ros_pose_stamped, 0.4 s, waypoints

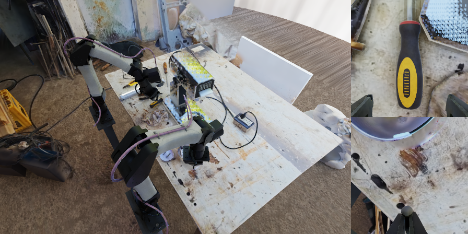R 239 -294 123, -4 -1 -100, 84 -54 -3, 3. L 296 203 82, 31 8 -95, 26 -97 0, 56. Camera -10 -547 841, 34 55 -76, 85 -53 0
right_pose: {position: {x: 0.2388, y: -0.2938, z: 0.1230}, orientation: {x: -0.879, y: -0.477, z: 0.019, w: 0.004}}
right_gripper: {position: 0.0030}
left_pose: {position: {x: 0.2960, y: 0.2031, z: 0.0815}, orientation: {x: -0.978, y: -0.128, z: -0.161, w: 0.020}}
left_gripper: {position: 0.0557}

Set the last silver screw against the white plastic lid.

right_pose: {position: {x: 0.1994, y: -0.1868, z: 0.1030}, orientation: {x: -0.961, y: -0.276, z: 0.006, w: -0.003}}
right_gripper: {position: 0.0000}
left_pose: {position: {x: 0.2963, y: 0.2066, z: 0.0769}, orientation: {x: -0.976, y: -0.138, z: -0.165, w: 0.030}}
left_gripper: {position: 0.0555}
